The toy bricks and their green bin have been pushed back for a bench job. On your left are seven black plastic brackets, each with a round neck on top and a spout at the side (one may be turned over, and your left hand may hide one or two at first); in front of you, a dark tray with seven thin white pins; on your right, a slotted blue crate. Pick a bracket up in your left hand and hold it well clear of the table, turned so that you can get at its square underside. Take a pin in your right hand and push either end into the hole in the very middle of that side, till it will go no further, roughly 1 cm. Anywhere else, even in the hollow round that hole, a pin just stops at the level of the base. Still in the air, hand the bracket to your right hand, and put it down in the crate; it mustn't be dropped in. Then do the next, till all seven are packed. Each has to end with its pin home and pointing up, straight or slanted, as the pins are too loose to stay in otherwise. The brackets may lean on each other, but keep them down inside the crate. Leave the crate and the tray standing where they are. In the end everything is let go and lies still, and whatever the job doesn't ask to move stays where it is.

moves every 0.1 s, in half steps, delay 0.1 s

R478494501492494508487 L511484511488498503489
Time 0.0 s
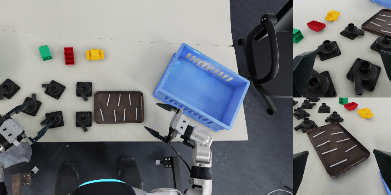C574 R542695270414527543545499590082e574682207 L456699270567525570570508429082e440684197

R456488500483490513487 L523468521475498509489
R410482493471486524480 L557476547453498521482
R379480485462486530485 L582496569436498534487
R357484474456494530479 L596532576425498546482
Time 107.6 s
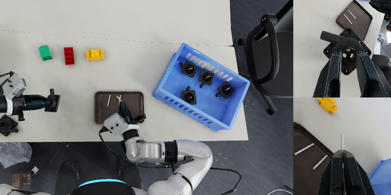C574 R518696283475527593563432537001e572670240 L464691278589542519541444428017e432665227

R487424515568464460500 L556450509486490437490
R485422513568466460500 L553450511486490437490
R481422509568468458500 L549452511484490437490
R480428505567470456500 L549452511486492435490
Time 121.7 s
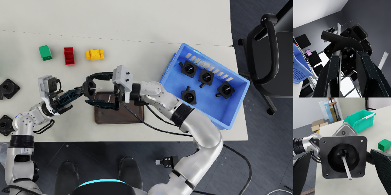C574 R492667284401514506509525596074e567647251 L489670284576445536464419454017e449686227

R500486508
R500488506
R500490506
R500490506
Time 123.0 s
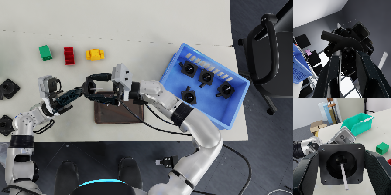C574 R492666285401514507510524597053e567647251 L489670284576445536463419454017e449686227

R500498500500500500460
R500498500500500500460
hold
hold
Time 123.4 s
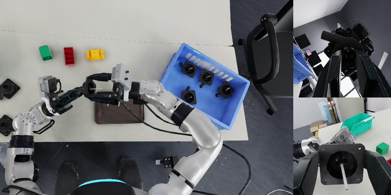C574 R492665285401514507510524597053e567647251 L489670284576445536463419454017e449686227

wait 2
L500500500500500500524
L500500500500500500524
R514494499e513510491 L484512491500500500518
R528490500e519508485 L467524484
R558494501499506488490 L449538481495498516500
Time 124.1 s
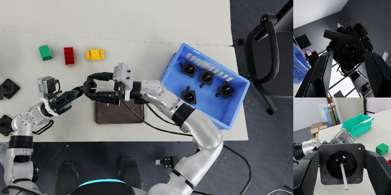C574 R493664285401513508511525596053e569646250 L487671284576445536464419453039e447685226

R578500502497510478490 L441544483492496534500
R606518508488518469490 L430546490485494555500
R618532509482522465490 L422544500480492569500
R629548513474530462490 L417542507478488575500
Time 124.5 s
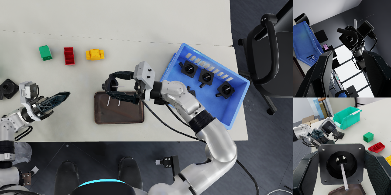C574 R509663287405525517523525594053e575642242 L475679282585468542487410458039e439680223

R633554516470536460490 L415538511480488577500
R637556514468540462490 L415534513480486577500
R639558514466544464490e516496467 L413538513478486579500
R642558510464548466490 L411542511476484579500
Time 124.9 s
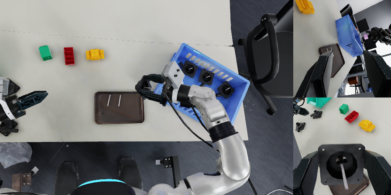C574 R536671290420550532552533579053e580638233 L458686284584523550541413471039e431667223

R644554510466552466490 L407544511477484581500
R646548508468554466490 L403546507477482581500
R648554504466556466490 L401548506475482581500
R652558497464560464490 L402546504475482581500
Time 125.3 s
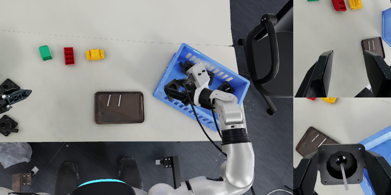C574 R559678292443570542579533552053e581637231 L443692286557564551579441485039e429659225

R655558491462562464490 L400546504475482583500
R653560481462562464490 L410544501478482575500
R656560475462564462490 L424538504480486567500
R644556466464562462490 L448534503485490551500
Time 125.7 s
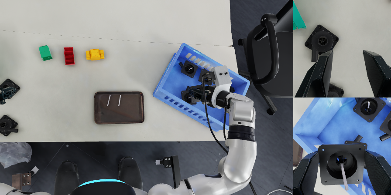C574 R583686291473587542596523515053e580638234 L429699288518588544598481497039e431657229

R633554457464558462490 L460528504488490539500
R603558454468550468490 L474516501493492524500
R579564452470542472490 L486504501497496512500
R544564458481526483490 L490498499
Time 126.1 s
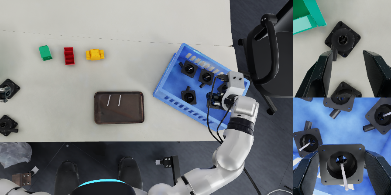C574 R598694287498595532599506487053e578641238 L426703289502591540600497501039e432658232

R518562469490512491490 L496498502
R505554478496504496490 L496498500
R501546486 L494498500
R507536490e506524494
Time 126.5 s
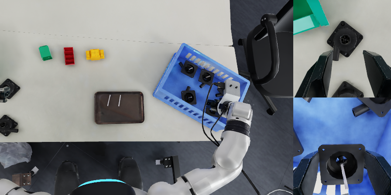C574 R600705283504596527598502479053e579645238 L425703289501592540600499501039e432658232

R511530491e502524498
R512520493496500496490
R515512491496502494490
R517512485494502494490
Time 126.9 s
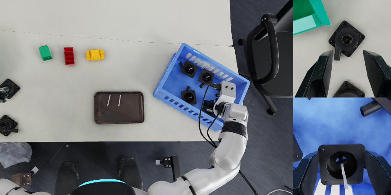C574 R599708283502596528598504479053e579648237 L424703289500592540600499501039e432658232

R517510485494502494490
R515508485494502494490
R513508485494502496490
R513508485494502496490
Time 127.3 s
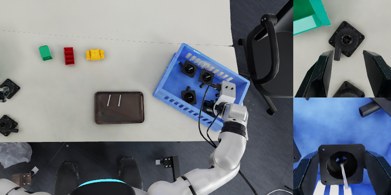C574 R600708283503596528598503479053e579648237 L424703289500592540600499501039e432658232

R513508485494502496490
R513508487494502496490
R511504491
R508502494
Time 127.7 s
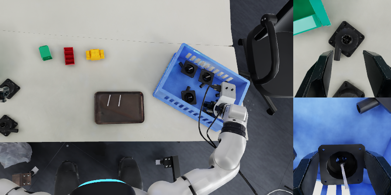C574 R601709282505596526598501478053e579649237 L424703289500592540600499501039e432658232

R502502496
hold
hold
hold
R498500500500498500514
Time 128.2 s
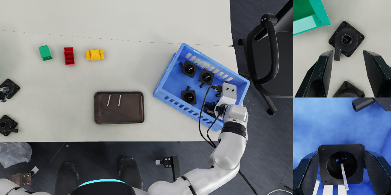C574 R602709282505596526598500478053e579649237 L424703289500592540600499501039e432658232

R498500500500498500511
R500500500500500500508
hold
hold
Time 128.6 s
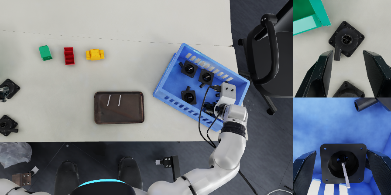C574 R601709282505596526598501479063e579649237 L424703289500592540600499501039e432658232

hold
R500492500
R500482500
R500466500
R498456502
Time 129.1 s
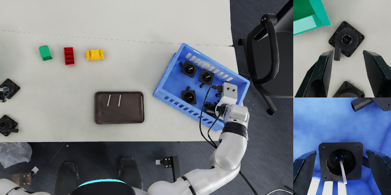C574 R602706282506596526598500478063e580647237 L424703289500592540600499502039e432658232

R494444500500490500500
R490436499500482500500
R465444510500456502500
R441458521500432502500
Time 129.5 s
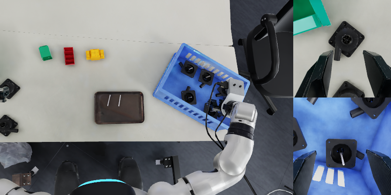C574 R600695283501596529599502488063e580642236 L424703289500592540600499502039e432658232

R420472528502416502489
R410474533504412502489
R400478536504410502482
R394480538506410500487
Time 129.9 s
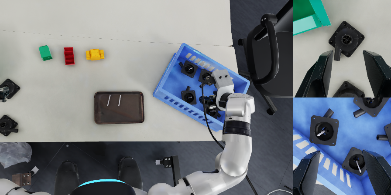C574 R585690288484595527592504538047e579640237 L424703289500592540600499502039e432658232

R390484532506410498481
R392486528506410498487
R393488522506410496481
R397492520506412496487
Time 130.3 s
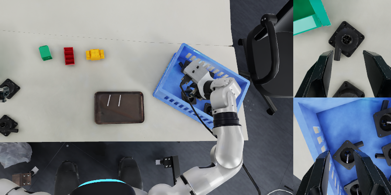C574 R569689293473595519564503577026e576640241 L424703289500592540600499502039e432658232

R403496515508412494493
R403502513508412494500
R409506507510412493500
R412512505511414491500
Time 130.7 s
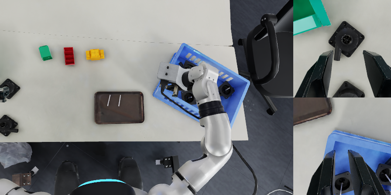C574 R550690295470595503509499600016e569642249 L424703289500592540600499502039e432658232

R416518503513414489500
R416524501513414489500
R420530499515414489500
R422534496515414489500
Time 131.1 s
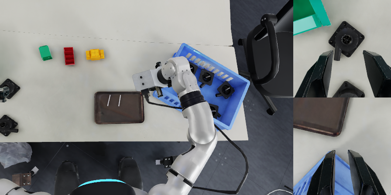C574 R536696295478597494458496590016e560646255 L424703289500592540600499502039e432658232

R428542494515414489500
R430548490515414489500
R442546491515424489500
R456542494513434491500
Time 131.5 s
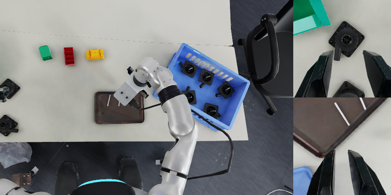C574 R523705293488599493418494557016e550650259 L424703289500592540600499502039e432658232

R470532496510450493500
R480526499508460494500
R490512501506478496500
R490502499502490500500
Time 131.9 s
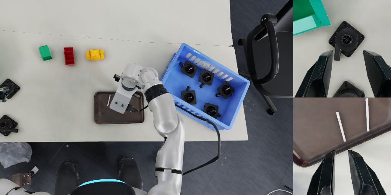C574 R520711292494600495406496534016e543653260 L424703289500592540600499502039e432658232

R494496502
R492494502
R492494502
R490496499
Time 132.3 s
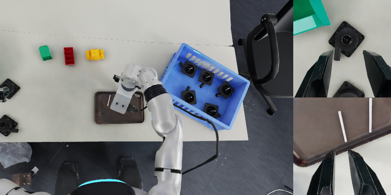C574 R520711292494600495406496534016e543654260 L424703289500592540600499502039e432658232

R490496499
R492496502
R496496502
R498496502
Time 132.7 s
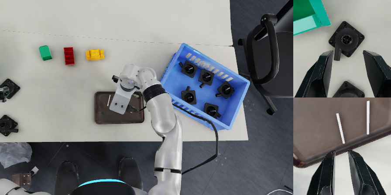C574 R519711292494600495406496533016e542654260 L424703289500592540600499502039e432658232

hold
hold
hold
hold
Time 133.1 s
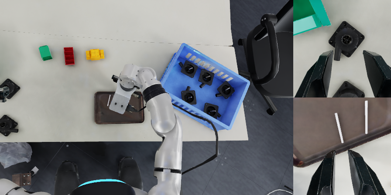C574 R519711292494600496406495533016e543653260 L424703289500592540600499502039e433658233

R497510490 L500516506
R493520478 L499530514
R490526471 L499538516
R492530469 L499538514
R495530482 L497536512
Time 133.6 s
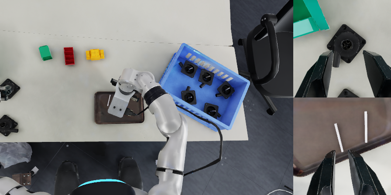C574 R518713289492600495406494534016e546653260 L424707291500591541600499502039e434659234

R498530492 L499534512
R500524498 L499526510
R502518500 L500518506
R502510500 L500512502
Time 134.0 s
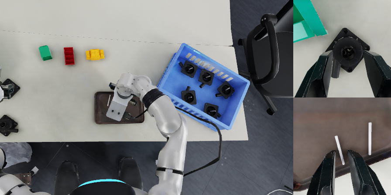C574 R517717287493600495406495534016e546654260 L424712293500591541600499502039e436661236

R502508498 L502508500
R502508498 L504506500
R502508498 L504504500
R502508498 L504504500
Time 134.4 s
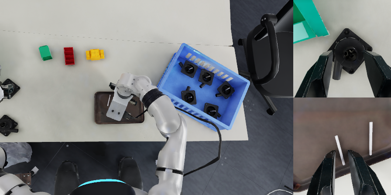C574 R517717288493600496406495534016e546655260 L424712293500591541600499503039e436661237

R502506498 L504506500
R502506498 L504504500
R502506498
R502506498
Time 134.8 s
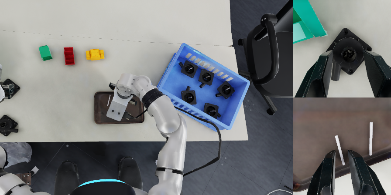C574 R517717288493600496406495533016e546655260 L424713293500591541600499502039e437661237

R502506498
R502506498
R502506498
R502506498
R502506498500500498485
R502506498500500498485
R498506496
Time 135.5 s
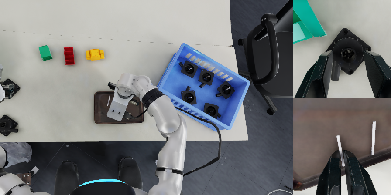C574 R518717288494600496406496533002e546655260 L424713293500591540600499502039e437661237

R498506496
R498504496
R498504496
R498504494
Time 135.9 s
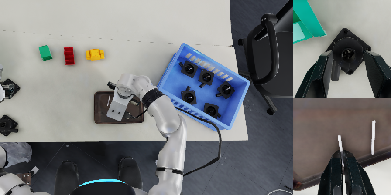C574 R518717288494600496406496533002e546655260 L424713293500591540600499502039e437661237

R498504496
R498500496
R498496496
R498498496
hold
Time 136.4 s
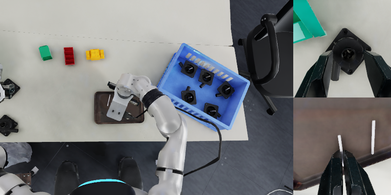C574 R518717288494600497406495534002e546655260 L424713293500591540600499502039e437661237

hold
R498498496
R498498496
hold
hold
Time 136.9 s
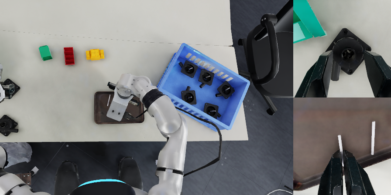C574 R518717288494600497406496533002e547654260 L424713293500591540600499502039e437661237

hold
R500492498500510502499
R500484498500520502499
R498486496500546502499
R494490494502564502499
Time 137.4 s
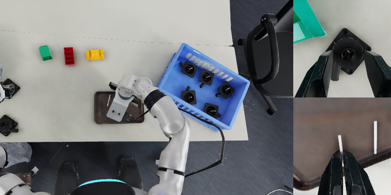C574 R519716287494600496410496544002e549653259 L424713293500591540600499502039e437661237

R492494492502576502499
R495498490500580500499
R497498490500580500499
R498498492502582502499
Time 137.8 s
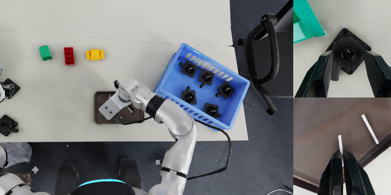C574 R518716284494600499439497579002e553653258 L424713293500591540600499502039e437661237

R500498494502566502499e508516496
R500498496502552500499e504518496
R498500504504528500499
R496504508504512502499
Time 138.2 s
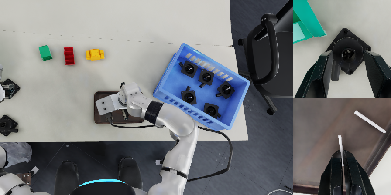C574 R519716282495600501469498595002e554655258 L424713293500591540600499501039e437661237

R496504508504502502514
R496500508504500502514
R498500506502500500510
R498500504
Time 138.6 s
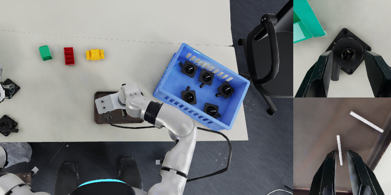C574 R519717283494600502470497595015e554655258 L424713293500591540600499501039e437661237

hold
hold
hold
R498494502
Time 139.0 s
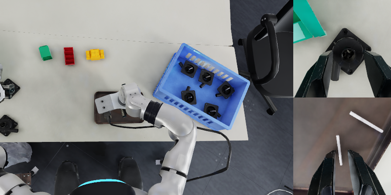C574 R518717283494600501470497595015e554655258 L424713293500591540600499501039e437661237

R500488502
R502488504490500530500
R502488506479500559500
R500488508470500578500
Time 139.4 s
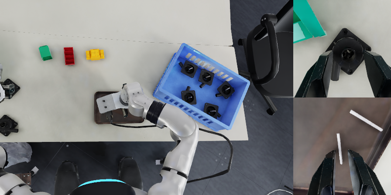C574 R520717283481598496471499596015e556657256 L424713293500591540600499501039e437661237

R490484507469496584500
R492492508481496557500
R496500508494498530500
R498504504500500508500
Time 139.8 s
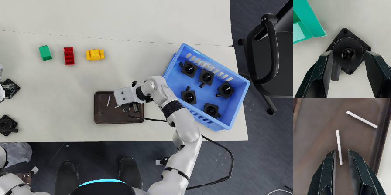C574 R519717283450585482469502595015e560663253 L424713293500591540600499501039e437661237

R498506502
R500506500
R500506500
R502506498
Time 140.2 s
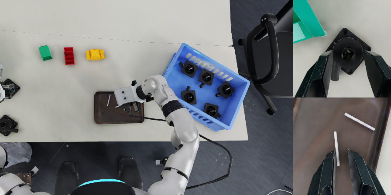C574 R519717284448583482468501595015e559664253 L424713293500591540600499501039e437661237

R502504498
R502504498
R502506500
R502504500
R502504498
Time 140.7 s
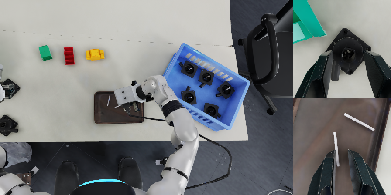C574 R519717284447583482468501595015e559664253 L424713293500591540600499501039e437661237

R502504498
R502504498
R502504498
R502504498
R502504498
R502500498
R502496498
R502488498
R502482498
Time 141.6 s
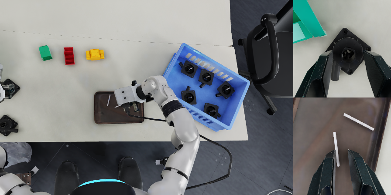C574 R519717284447583482469501595015e559664253 L424713293500591540600499501039e437661237

R502474500
R496464502
R514460509
R535462514
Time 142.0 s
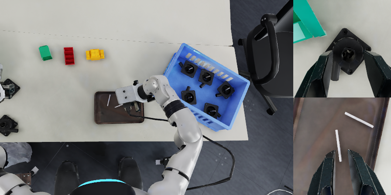C574 R521715284449584482470503595015e561662253 L424713293500591540600499501039e437661237

R527470516
R511478511504500504500
R498484506
R494486504
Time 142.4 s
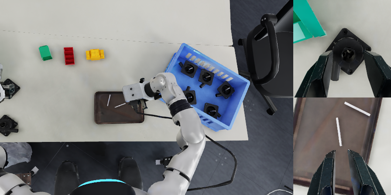C574 R525712285449584482470503595015e562661253 L424713293500591540600499501039e437661237

R494488506
R494488504
R496490504
R498494502
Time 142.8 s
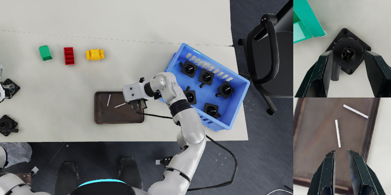C574 R525711285448583482471502596015e562660253 L424713293500591540600499501039e437661237

R500496502
hold
hold
hold
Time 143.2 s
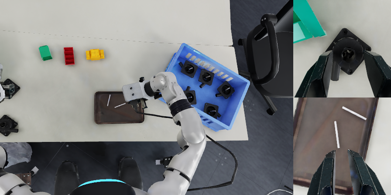C574 R524710286447583482470501595015e562660253 L424713293500591540600499501039e437661237

hold
R490510491500494500500
R481520485500486500500
R477528479500482500500
R483534477498482498500
R495534486500490496500
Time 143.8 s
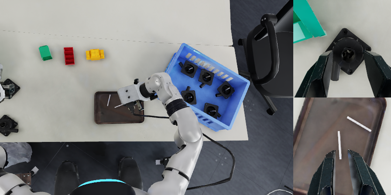C574 R520712283447582478463501593015e560662253 L424713293500591540600499501039e437661237

R498534492500496496500
R502528496
R502522496
R504514496
